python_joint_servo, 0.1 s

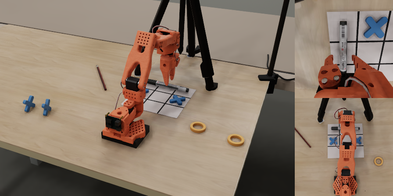R joints 2 35 -22 78 5, 257 -10 34, -1 1 -100, -100 1 1, 35. Camera -677 -368 565, 78 36 -51, 42 -91 0
arm.servo_j([0.040, 0.604, -0.390, 1.369, 0.079])
arm.gripper.move(0.035)

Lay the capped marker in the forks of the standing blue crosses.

arm.servo_j([0.046, 0.598, -0.385, 1.362, 0.084])
